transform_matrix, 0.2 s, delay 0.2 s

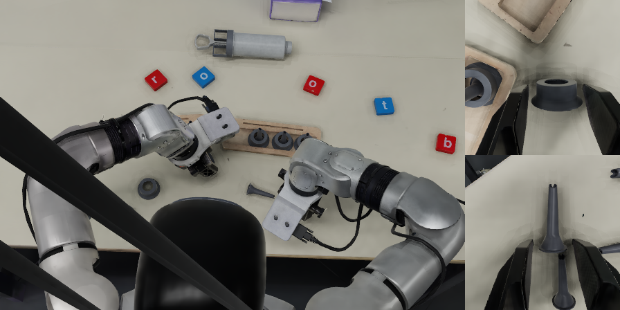R 241 -112 16, -11 6 -99, 46 89 0, 33. L 323 43 18, 17 -31 -93, -85 -53 2, 45. Camera -77 -31 955, 40 3 -91, 7 -100 0
right matrix: -0.878 0.464 -0.115 0.241 0.460 0.886 0.059 -0.112 0.129 -0.001 -0.992 0.016; gripper: 0.033
left matrix: 0.503 -0.847 0.171 0.323 -0.788 -0.531 -0.312 0.043 0.356 0.022 -0.934 0.018; gripper: 0.045

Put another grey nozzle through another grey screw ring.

right gripper: 0.010
left matrix: 0.503 -0.847 0.172 0.323 -0.788 -0.531 -0.312 0.043 0.355 0.022 -0.934 0.018; gripper: 0.020
